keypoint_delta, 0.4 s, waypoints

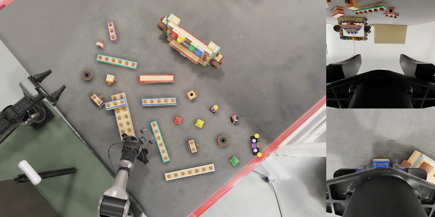R -113 1479 29, -1 100 -1, -70 0 72, 49. L -448 1327 309, 72 13 68, -69 4 72, 86. Camera 1498, 0 99 14, 100 0 0

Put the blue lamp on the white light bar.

R500499496505501503499499509
